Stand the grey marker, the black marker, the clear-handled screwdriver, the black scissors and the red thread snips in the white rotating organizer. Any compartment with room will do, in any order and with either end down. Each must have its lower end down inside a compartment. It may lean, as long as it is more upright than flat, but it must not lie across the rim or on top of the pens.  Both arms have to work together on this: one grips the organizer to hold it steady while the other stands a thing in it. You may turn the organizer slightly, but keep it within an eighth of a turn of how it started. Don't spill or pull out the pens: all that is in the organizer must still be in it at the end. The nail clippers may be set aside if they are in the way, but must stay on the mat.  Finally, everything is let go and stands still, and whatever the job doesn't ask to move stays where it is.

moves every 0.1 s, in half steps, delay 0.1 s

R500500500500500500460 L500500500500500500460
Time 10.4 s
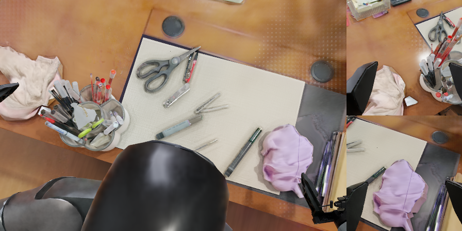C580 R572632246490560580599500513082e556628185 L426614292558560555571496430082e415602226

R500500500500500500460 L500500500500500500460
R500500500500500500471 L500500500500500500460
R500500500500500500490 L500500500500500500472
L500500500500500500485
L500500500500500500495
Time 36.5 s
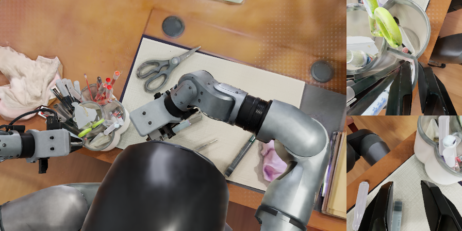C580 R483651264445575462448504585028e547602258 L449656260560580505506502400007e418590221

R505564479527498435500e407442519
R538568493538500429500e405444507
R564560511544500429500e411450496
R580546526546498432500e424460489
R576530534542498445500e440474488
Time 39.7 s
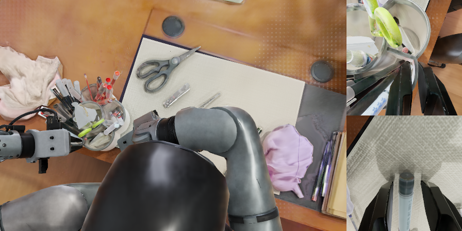C580 R495674267509600502457502590028e518596261 L449656260560580505506502400007e418590221

R500500500500500500473
R499500498500500500486
R499500498498500501487
R499500498498500501487
hold
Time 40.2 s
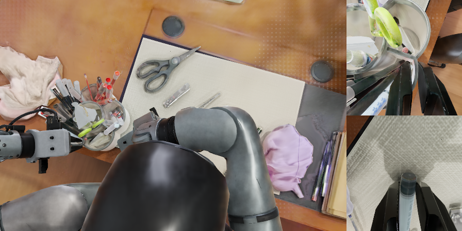C580 R495674267509600502456502590014e518596261 L449656260560580505506502400007e418590221

hold
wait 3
R500496500499502503490e505498502
R499484496496504508490e518490504
R494466489493508517490e536478506
R489444481490510525490e555468504
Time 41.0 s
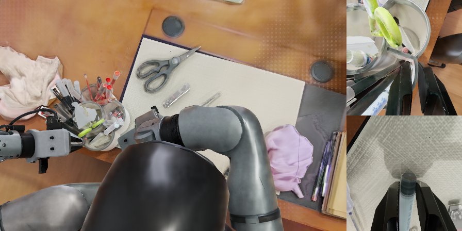C580 R495673267507600501458502591014e520596262 L449656260560580505506502400007e418590221

R487424475489510534490e568460499
R484408474493506539490e578454491
R487398471497502539490e582452481
R488394466502496540490e582454473
R495398468508494535490e578458463
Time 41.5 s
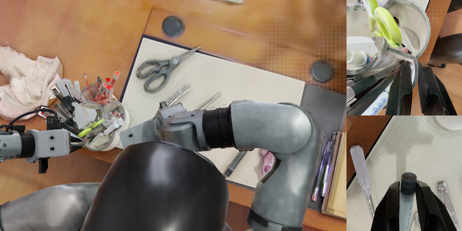C580 R494654265480598499467494594014e538586260 L449656260560580505506502400007e418590221

R501410468513492531490e569464460
R504426469515492524490e558470460
R505444473512492517490e543478465
R501466480508494510490e524486479
R500484487504496505490e511494490
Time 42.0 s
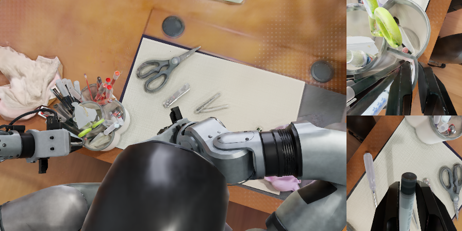C580 R496638261462592507467479592014e552579252 L449656260560580505506502400007e418590221

R497494492
R497496497
R497498499
hold
hold
hold
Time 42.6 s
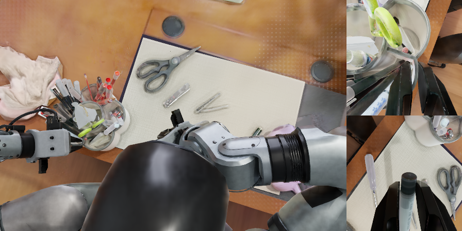C580 R496637260460591508466477591014e553578251 L449656260560580505506502400007e418590221

hold
hold
hold
R490500497499500504490e499504503
R467500491493498517490e499516509
R433498484488496536490e498536518
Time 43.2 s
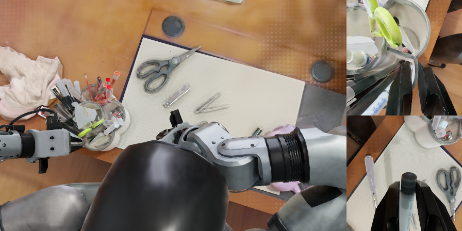C580 R495636259459591508466477591014e553580252 L449656260560580505506502400007e418590221

R400488477481498558490e498556524
R380470475476504575490e496572525
R374446482471514585490e494582524
R380426497467524591490e489588517
R397412514464532589490e489588510
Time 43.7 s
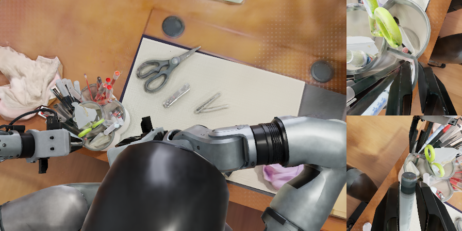C580 R471632255421561497481481596014e552593256 L449656260560580505506502400007e418590221

R422408530462538584490e488582502
R448416540464538570490e488572496
R472432540469534556490e489556493
R487452528479522537490e494536494
R494472513490510519490e497516497
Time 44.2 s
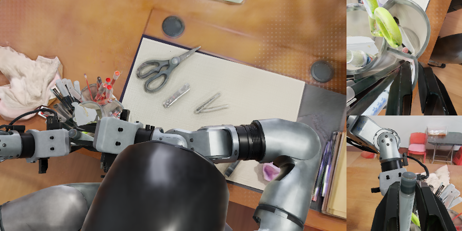C580 R457618261402516511512504599014e549610257 L449656260560580505506502400007e418590221

R497484499496502508490
R498490494
R499492492
R499492492
R499492492
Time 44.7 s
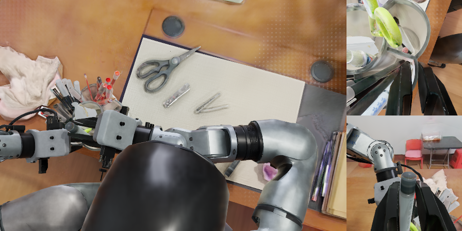C580 R456615263402510516517509598014e548611256 L449656260560580505506502400007e418590221

R499494492
R501496496
hold
hold
hold
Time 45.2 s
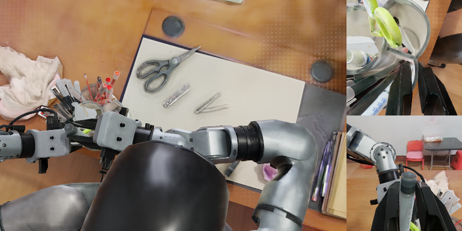C580 R456614262402509516516510598014e549612256 L449656260560580505506502400007e418590221

hold
R499516503499502498490e499510498
R498554511502508493490e493530492
R495602515503514484490e488550485
R493632511508514476490e484562478
R492630496510510475490e481558477
R497598491511506479490e487540481
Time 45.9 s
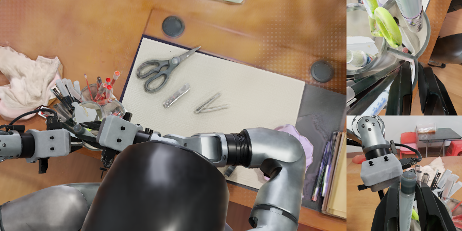C580 R455630264404516522524510597014e547620254 L449656260560580505506502400007e418590221

R499554492509502488490e493518492
R501522496506498494490
R499508496
R499504496
R499504496
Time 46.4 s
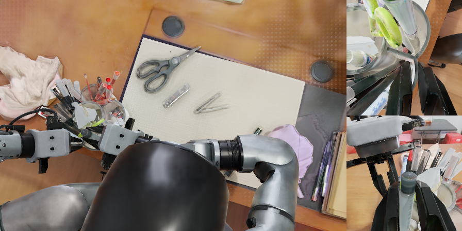C580 R455639264406521525527505596014e545624251 L449656260560580505506502400007e418590221

R498504494
R499502496
hold
hold
hold
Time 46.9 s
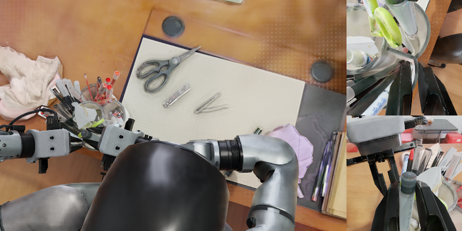C580 R455640263406522524526504597014e545624252 L449656260560580505506502400007e418590221

R499500498500500500515
R499500498500500500515
R499500498500500500512
hold
hold
hold
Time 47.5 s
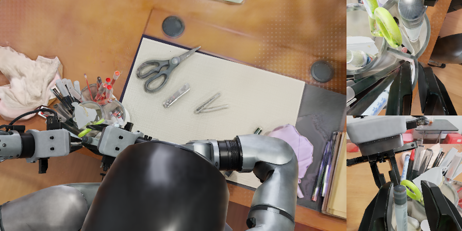C580 R455640263405522524526504597028e545624252 L449656260560580505506502400007e418590221

hold
hold
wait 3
R503500501e502500499
R508500499506496500500e509498497
R516500498512490498500e519494495
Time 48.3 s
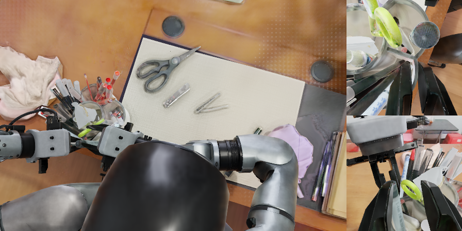C580 R455640263405522524525503597028e546624251 L449656260560580505506502400007e418590221

R526500495519484495500e529490492
R535502490525478493500e536486489
R541504485531474491500e542482487
R549510478535468485500e547478483
R561520467537462478500e549472478
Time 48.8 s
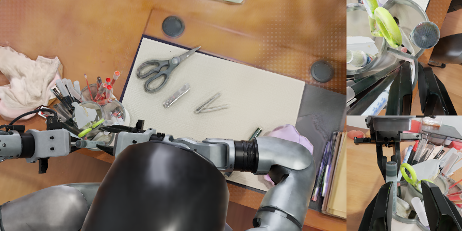C580 R461641262404524516514488598028e552622250 L449656260560580505506502400007e418590221

R572532463538458469500e552468473
R584542461539456460500e550464469
R594552460536454453500e549462465
R609558461533454445500e545460460
R621562463531456440500e542460457
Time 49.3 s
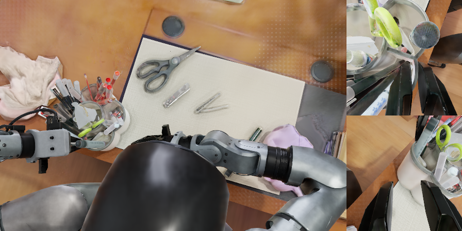C580 R482651255413550496473461588028e564613242 L449656260560580505506502400007e418590221

R633562467527460435500e537458455
R638556471524464430500e531458455
R642548476519470429500e527460456
R640538481513474431500e520464456
R634526483510480435500e515468460
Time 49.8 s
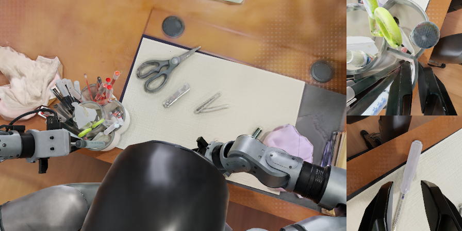C580 R512663249452587489433471568028e572604232 L449656260560580505506502400007e418590221

R620516486507484442500e510472464
R602506489506488451500e508476469
R578502491503492463500e504482477
R551500494501496474500e503488486
R526500497500500487500e502494493
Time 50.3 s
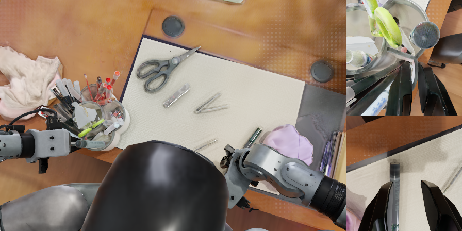C580 R534665247487599491420494560028e575599226 L449656260560580505506502400007e418590221

R514502497498502494500
R509502497
R508502497
R508502497
R508502497
R506502498
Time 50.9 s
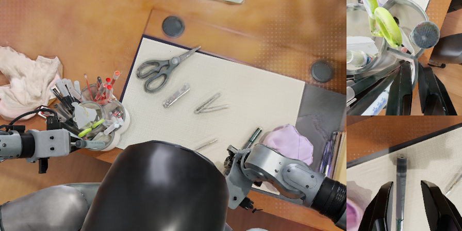C580 R537665247492599492419498559028e575598225 L449656260560580505506502400007e418590221

R503502497
R503500497
hold
hold
hold
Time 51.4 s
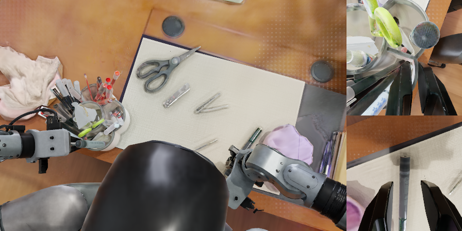C580 R538665247493599492420499559028e575599225 L449656260560580505506502400007e418590221

hold
R500520500501500497500e498514507
R501556497502504493500e495540517
R503568497505506490500e493548517
R507544502505504492500e495530510
R508516505504502494500
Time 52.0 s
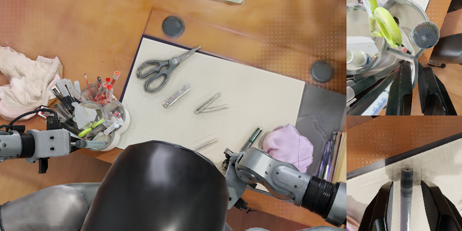C580 R537673245495599491420501560028e574604227 L449656260560580505506502400007e418590221

R503504503
hold
hold
hold
hold
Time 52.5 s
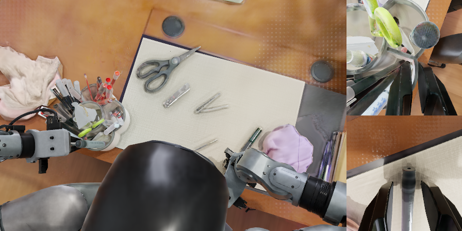C580 R538674246497600493421502561028e574605227 L449656260560580505506502400007e418590221

R500500500501500502473
R500500500501500502473
R499500498500500500486
R500500500500500500487
R500500500500500500487
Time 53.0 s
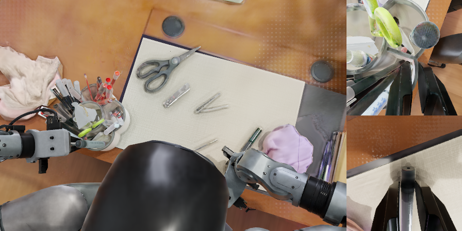C580 R538674246496600493421501561014e574605227 L449656260560580505506502400007e418590221

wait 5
R492494507501498502490e499500504
R472480527506494511490e497500514
R441454555514486521490e491498529
R412426574520480531490e487494541
R386396578522472539490e480490552
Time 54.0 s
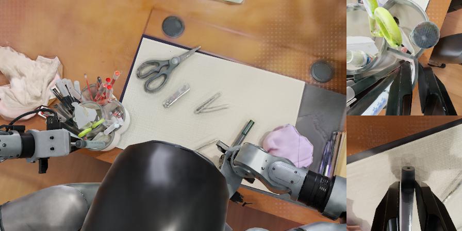C580 R531669252489599498417492556014e573604230 L449656260560580505506502400007e418590221

R371370566525464544490e475484556
R364352543526456548490e474478556
R371342515524450549490e470474551
R383346489523448545490e470474547
R404360471518450538490e470476541
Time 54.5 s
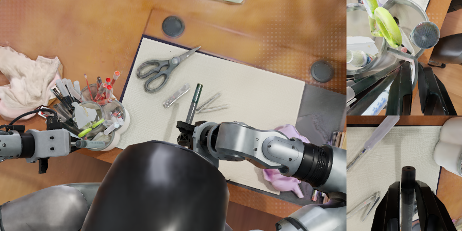C580 R506645262460591506413459527014e568601241 L449656260560580505506502400007e418590221

R432388465515458529490e475478530
R458424473509472520490e485484518
R481460488504488511490e492492507
R491480499502498506490
R495488504
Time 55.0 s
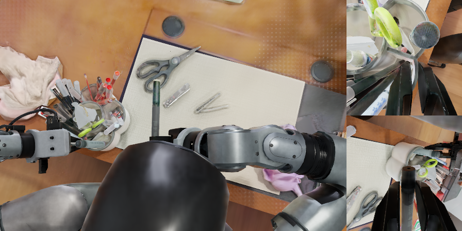C580 R492624256442581501419442497014e564598247 L449656260560580505506502400007e418590221

R497490503
R497490503
R497490503
R497492503
R499496503
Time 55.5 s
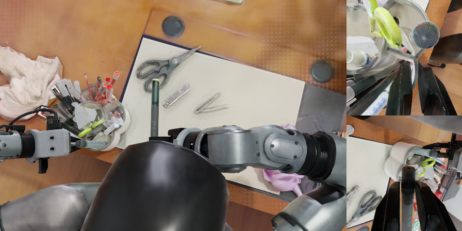C580 R491623256441581501419441497014e564597247 L449656260560580505506502400007e418590221

hold
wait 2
R493498498493500505490e497506503
R471492489477500519490e493518509
R443482478455504540490e486536514
R421468475431510557490e478554516
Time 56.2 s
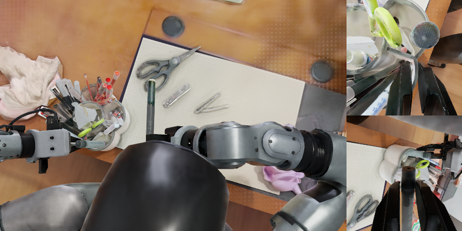C580 R488622255435576495424435502014e562600249 L449656260560580505506502400007e418590221

R409454484412518568490e470570517
R407442506399526575490e462580512
R412440532390534574490e455584506
R423450558388540568490e450584497
R435470572391542557490e447578489
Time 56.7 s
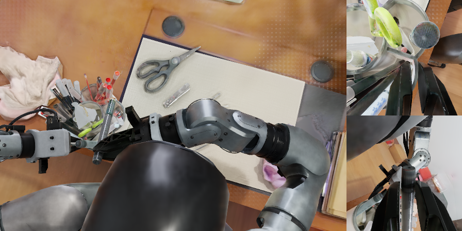C580 R467611255404516476471429565014e554616251 L449656260560580505506502400007e418590221

R448492578399542543490e448568485
R457512571413536531490e453556483
R468520552433528520490e462542484
R479518529457516511490e474526488
R490508508481506505490e487512494
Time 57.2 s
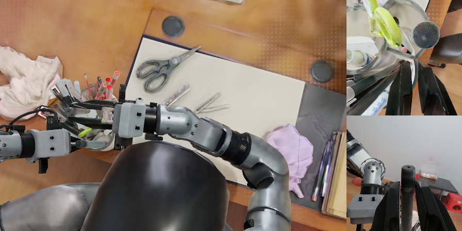C580 R456610271402481508511485598014e544629248 L449656260560580505506502400007e418590221

R494502496494500502490
R496498489
R496496489
R497496486
R497496486
R498494488
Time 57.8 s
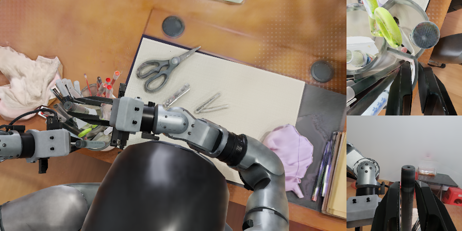C580 R456612272403481511513490599014e543631247 L449656260560580505506502400007e418590221

R497496492
R499496496
hold
hold
hold
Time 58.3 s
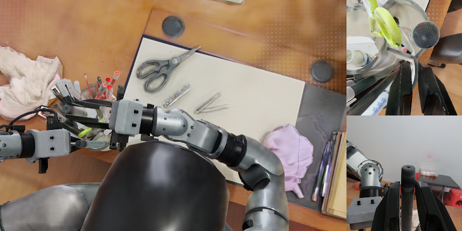C580 R455611271403480510512490599014e542631247 L449656260560580505506502400007e418590221

hold
R493528509500502494490e492508495
R477594525498508477490e475524484
R465656532498512460490e461536474
R470654522500510458490e463530475
R484602508501504468490e480516486
R496540501503500486490
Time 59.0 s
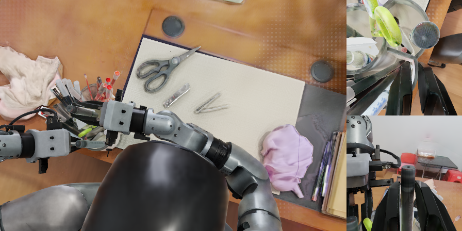C580 R451630274401495515515491598013e537636244 L449656260560580505506502400007e418590221

R497514499
R497508499
R499504498
hold
hold
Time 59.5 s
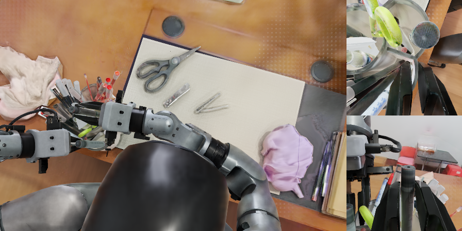C580 R450635275401501515515489598013e536636243 L449656260560580505506502400007e418590221

hold
hold
hold
hold
R500500500500500500520
R500500500500500500520
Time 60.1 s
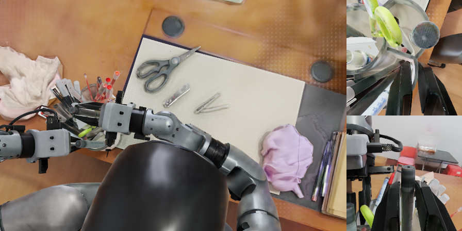C580 R450635275401501515515489598015e536636243 L449656260560580505506502400007e418590221

R500500500500500500515
hold
hold
hold
hold
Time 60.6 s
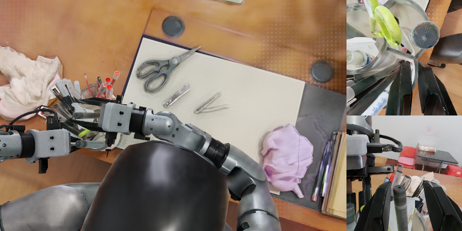C580 R450635275401501515515489598032e537636244 L449656260560580505506502400007e418590221

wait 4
R504498494501494496500e507492508
R520492480501478485500e526472525
R542482457500456470500e547446542
R558470437497444463500e557426547
R562464431495446463500e551422541
R549470442495460474500e537440525
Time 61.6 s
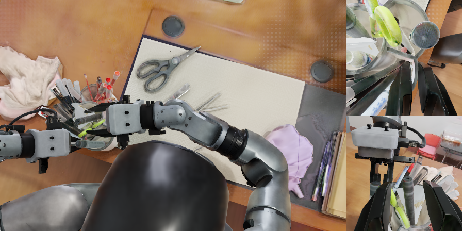C580 R458633267403521490486486598032e544628250 L449656260560580505506502400007e418590221

R526480467495480487500e517470511
R509488490497494497500
R503490503
R502490506
R502490506
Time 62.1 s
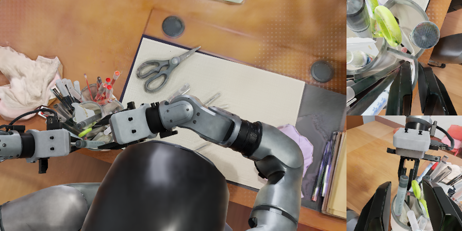C580 R463631261408530476472489595032e548621252 L449656260560580505506502400007e418590221

R502490506
R502492506
R501496504
hold
hold
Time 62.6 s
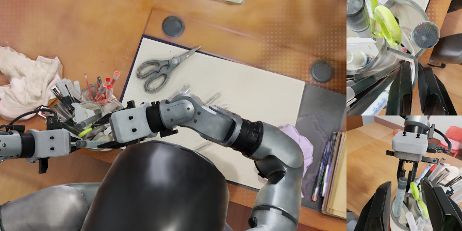C580 R463630261407529476472489595032e548620253 L449656260560580505506502400007e418590221

hold
R502512495500496494500e501496502
R511544477504488475500e501482508
R531588455509480448500e504466516
R561626440511472424500e505452519
R595642440514472410500e503444520
R627640456517476405500e504440516
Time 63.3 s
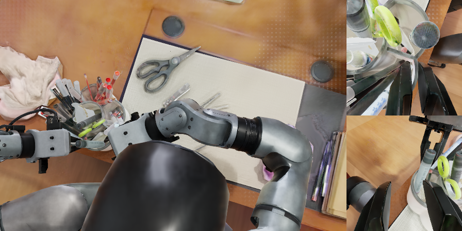C580 R470644254425557468458495590032e548614255 L449656260560580505506502400007e418590221

R644620474516482409500e502444512
R636588487513488423500e503454508
R599556496509494448500e501472504
R552528498505496473500e501488502
R522514501502498489500
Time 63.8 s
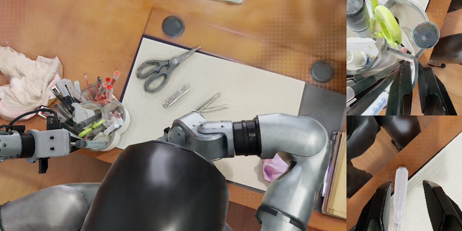C580 R495662250470590468449513585032e549603258 L449656260560580505506502400007e418590221

R510508503
R505506502
R506506504
R504506505
R503504503
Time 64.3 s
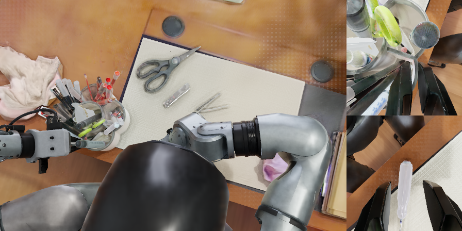C580 R497663249473591469449514585032e549603258 L449656260560580505506502400007e418590221

hold
hold
hold
R507522502501506496500e497512499
R525560504504512482500e491532499
R534572505506514476500e487538500
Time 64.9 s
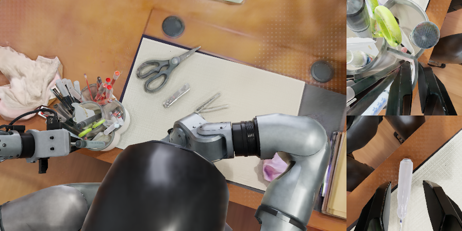C580 R498664250474591469449514585032e549603258 L449656260560580505506502400007e418590221

R525548506507510483500e491524499
R515520505504506492500
R504506501
hold
hold
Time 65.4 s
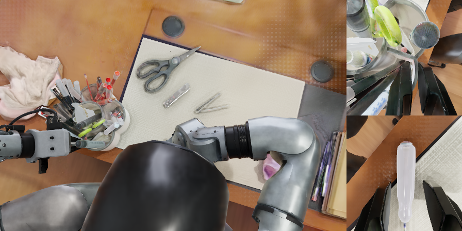C580 R502673250482595473456516588032e547608258 L449656260560580505506502400007e418590221

hold
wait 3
R499500498500500500494
R499500498500500500494
R499500498500498500488
R497498499500498500488
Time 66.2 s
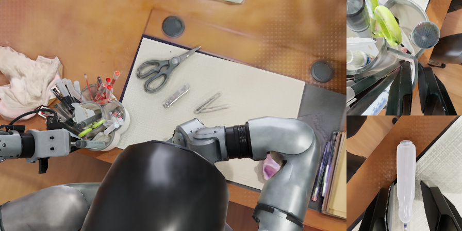C580 R502674250482595474457517589025e547608258 L449656260560580505506502400007e418590221

R499498498500498500488
R500498500500498500491
R500498500500500500491
R499500503500500500494
R499500503500500500494
